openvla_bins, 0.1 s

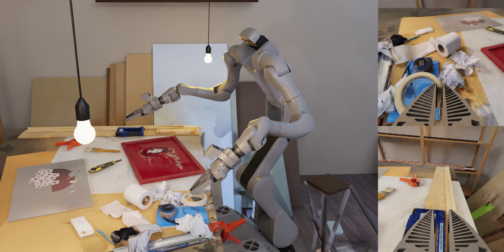R -396 -51 2332, -88 46 12, -9 -41 91, 33. L 19 269 1501, -72 67 19, -7 -34 94, 11. Camera 855, 0 -94 -34

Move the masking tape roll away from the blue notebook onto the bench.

128 128 128 128 128 128 73 128 128 128 128 128 128 10
